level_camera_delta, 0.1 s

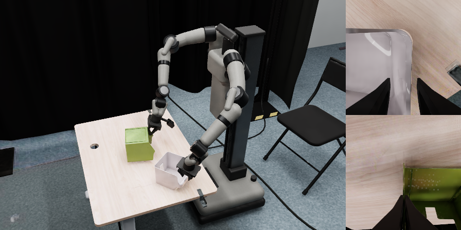R -124 1158 1513, -31 95 -4, 13 0 -99, 2. L 66 1188 1202, -10 97 22, 85 19 -50, 33. Camera 1246, 0 56 83, 100 0 0

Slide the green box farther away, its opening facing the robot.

R473496505499491503498 L500499499500499500501
